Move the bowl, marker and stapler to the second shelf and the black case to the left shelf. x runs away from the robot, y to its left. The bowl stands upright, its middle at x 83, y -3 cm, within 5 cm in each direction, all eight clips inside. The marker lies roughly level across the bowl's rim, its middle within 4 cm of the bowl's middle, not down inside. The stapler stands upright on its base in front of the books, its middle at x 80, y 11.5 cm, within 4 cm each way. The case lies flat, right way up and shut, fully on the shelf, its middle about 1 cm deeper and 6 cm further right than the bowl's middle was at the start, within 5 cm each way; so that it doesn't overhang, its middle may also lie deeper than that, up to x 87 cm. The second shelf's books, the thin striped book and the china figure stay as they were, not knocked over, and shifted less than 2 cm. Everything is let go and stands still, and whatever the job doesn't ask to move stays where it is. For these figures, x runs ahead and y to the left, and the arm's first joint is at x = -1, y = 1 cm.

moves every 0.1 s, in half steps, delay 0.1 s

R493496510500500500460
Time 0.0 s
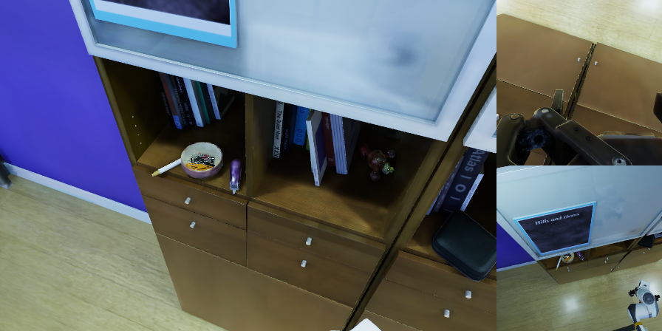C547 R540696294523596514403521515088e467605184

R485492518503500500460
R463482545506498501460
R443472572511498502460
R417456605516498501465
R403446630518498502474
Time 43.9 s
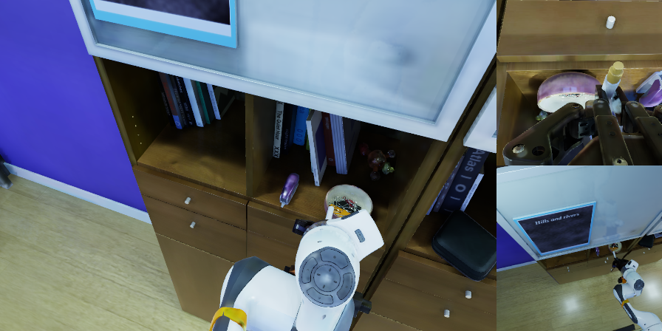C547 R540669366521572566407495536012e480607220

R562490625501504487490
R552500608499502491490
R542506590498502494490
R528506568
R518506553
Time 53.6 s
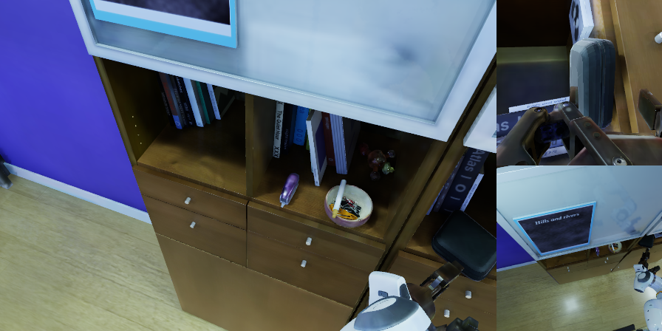C547 R603679342581521555483598489062e488613234

R498504497
R506502501
R513502505
R530502515
R545502525
R554506535
R556514541
R554520545
R552522549
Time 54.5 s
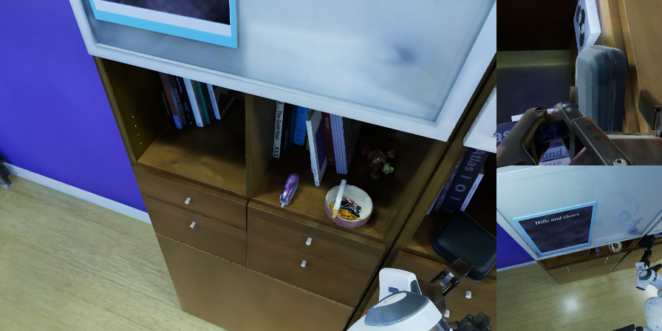C547 R609678343581520555484598489062e491615237

R544522545
R538518539
R526516530
R519514523
R514512520
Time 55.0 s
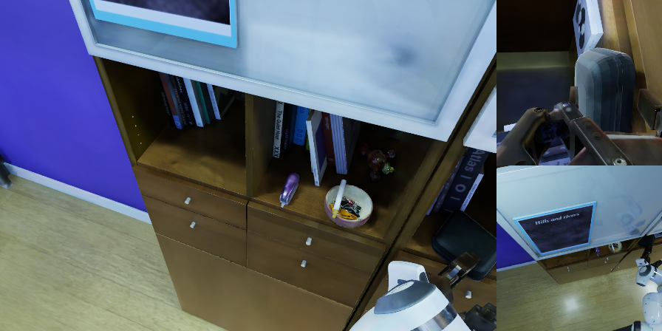C547 R614680347581520555484598489062e494619242

R510510517
R510510517
R509510516
R509510513
R507508510
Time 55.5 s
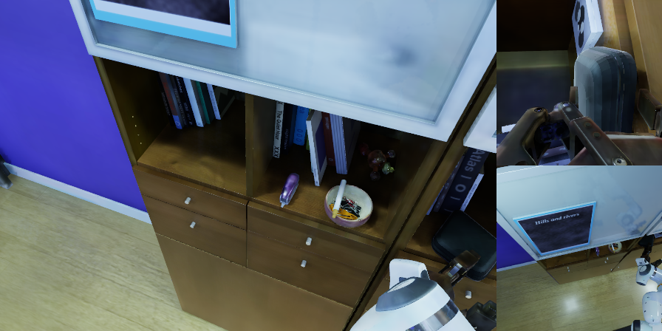C547 R615681349581521555483598488062e494620244

R505504507
R501504502
hold
R498504497
R498504497
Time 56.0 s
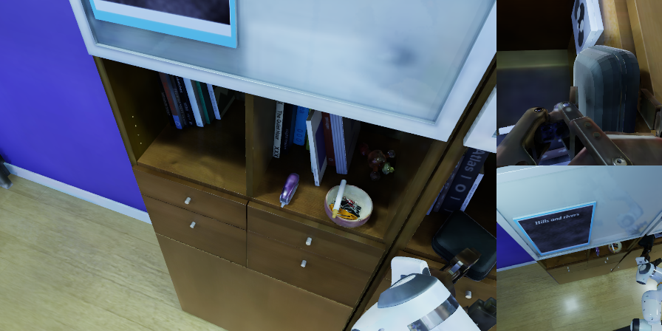C547 R615681350581521555483598489061e495621245

R498504497
R498504497
R498504497
R498504497
R498504497
R498504497
R498504497
R498504497
R498504497
R498504497
R498504497
R498500497500502500460
R498496497500502500460
R498494497500502500460
R500488500502502499460
R500484493500502497460
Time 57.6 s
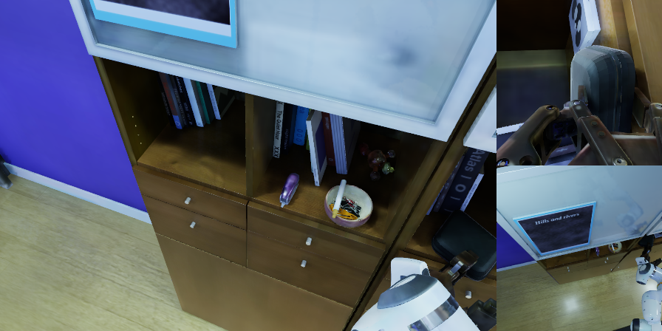C547 R615681349580522555482598488046e495621245

R498476487500502497460
R495464476500502497460
R493450466
R495446465
R496444466
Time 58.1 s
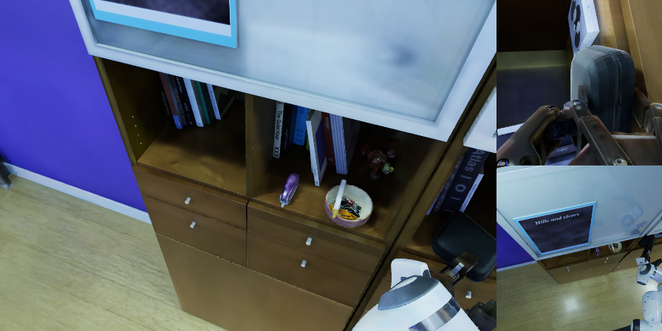C547 R614681347580523555480597488046e495620243

R498446477e497474461
R498452484501500494490e497480468
R499456491503500493490
R500456493503500493490
R498458497501500492490
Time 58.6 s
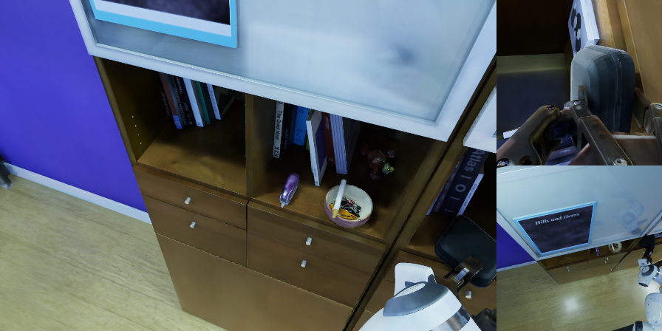C547 R614680345580524555479597488046e495618240

R499458498501500492490
R500462497503500493490
R500472497503502493490
R500486497
R502496499
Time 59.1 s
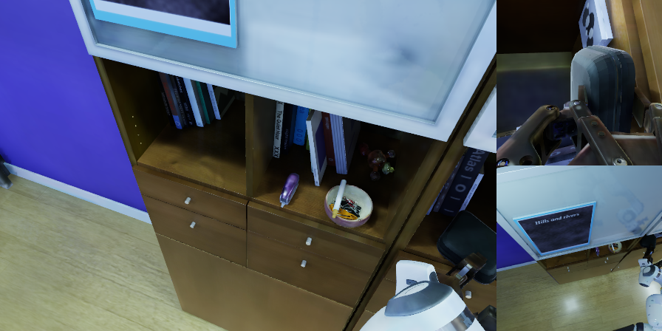C547 R614674344580521556482598488046e494617238

hold
R501504504
R501502504
hold
hold
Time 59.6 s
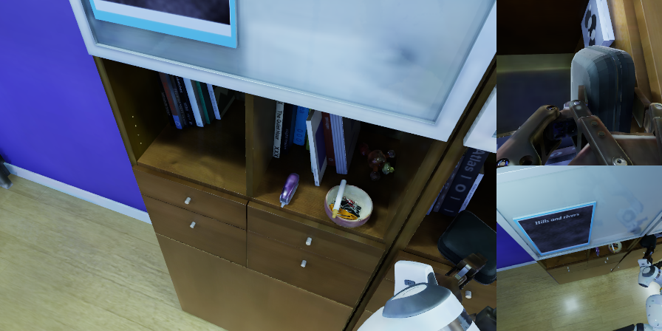C547 R614674344581520555483598488046e494616238

R503500500
R504500499
R504500499
R500500490
R496500481
R485500452
R473496424
R457490384502500499490
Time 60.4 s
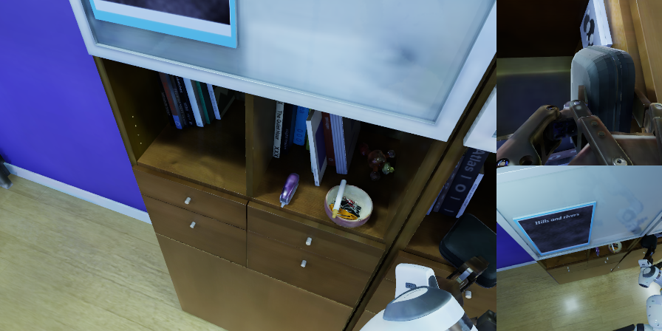C547 R614675340582521554483598488046e492614234

R442486352504500499490
R418484350506498498490
R398484356506496498490
R366486401506492498490
R347486439505490497490
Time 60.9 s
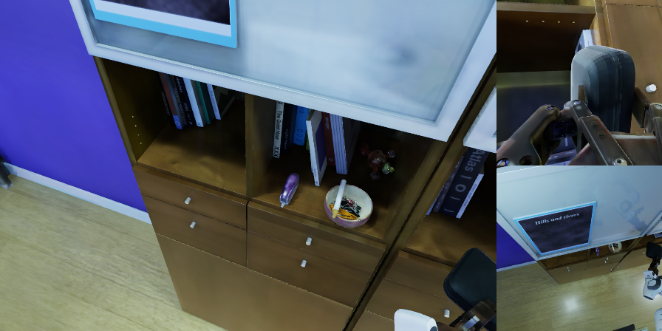C547 R605675317583520552484598489046e486607215

R325484491505488497490
R313484527503486498490
R310484551503486498490
R315486557502486496490
R322486557502488496490
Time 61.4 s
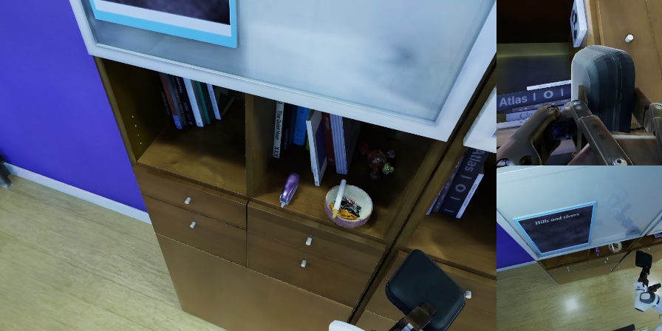C547 R572674322578519559484598489046e479604198

R328488558502488496490
R331486558502488496490
R333486559502488496490
R332484560502488496490
R333484562500488497490
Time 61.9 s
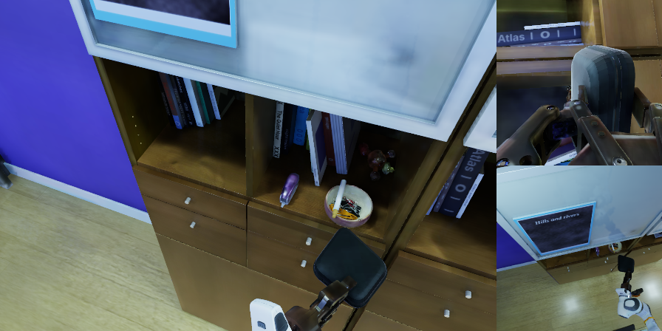C547 R539674335574519565486598488046e474604195

R334486563500488497490
R335486568500488497490
R335490572502488496490
R336492579502488499490
R334492588502486499490
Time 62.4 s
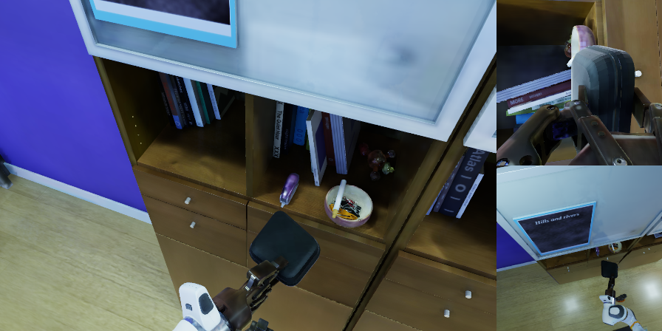C547 R507674345569518570487598487046e471604198

R333490593502486499490
R335492602502486499490
R338494610502486499490
R360496631500484500490
R381500650501482502490
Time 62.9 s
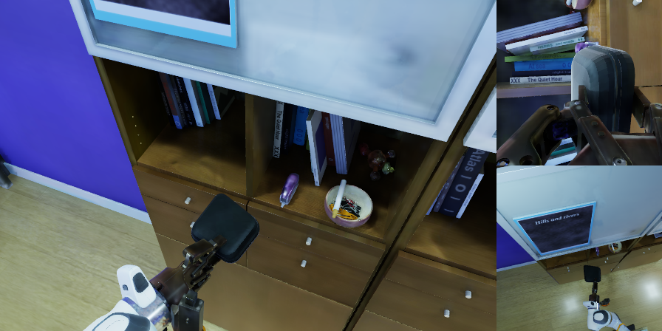C547 R477673358562518576489598486046e468605210

R429504673500482503490
R465508686498480504490
R495510684498478504490
R520508677498476504490
R527508652500478503490
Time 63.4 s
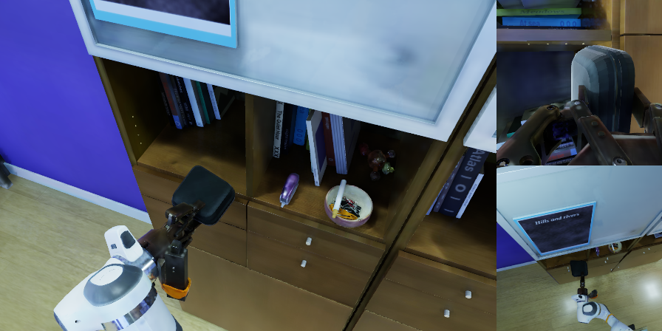C547 R471675384555520581489598483046e467609229

R523506633500480503490
R509510604500482503490
R499514582501484502490
R491520560501486502490
R488524545501488502490
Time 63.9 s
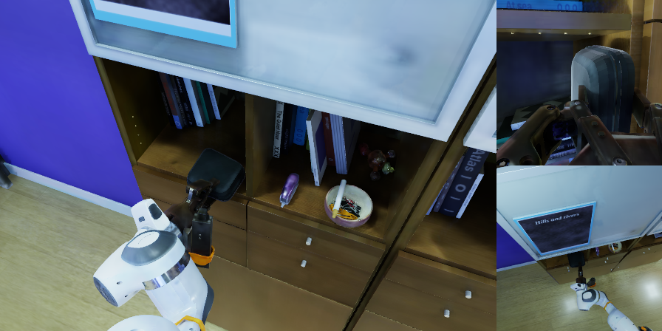C547 R477678398551521584490598482046e468615241

R487524536502490503490
R488520531502490503490
R487512526503490505490
R488504525505492507490
R489502522505492507490
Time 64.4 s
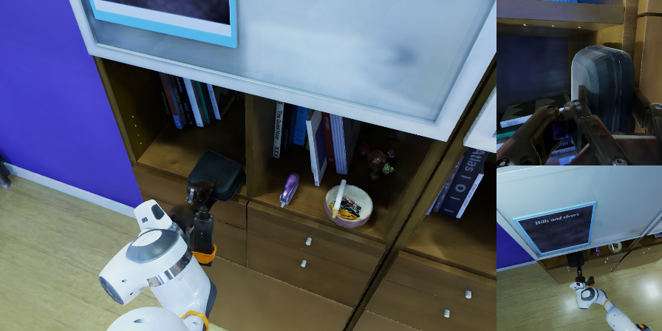C547 R476681400550521584492598480046e468617244

R489502522505492507490
R489502522505492507490
R489502522505492507490
R492502520503494505490
R496500515
R499498508
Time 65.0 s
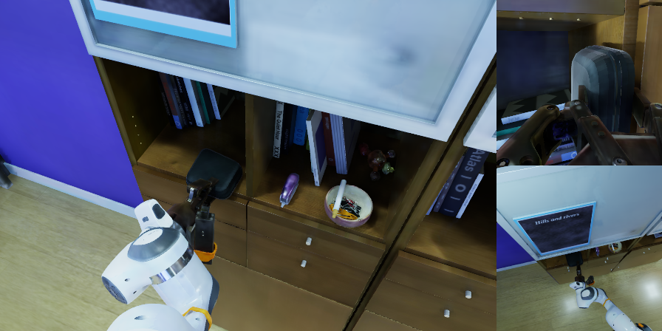C547 R475682403547520586490598482046e468617246

R497498502
R499498498
R498498497
R499498496
R499498496
R499498496
R499498496
R499498496
R499498496
R499498496
R499498496
R499498496
R499498496
R499498496
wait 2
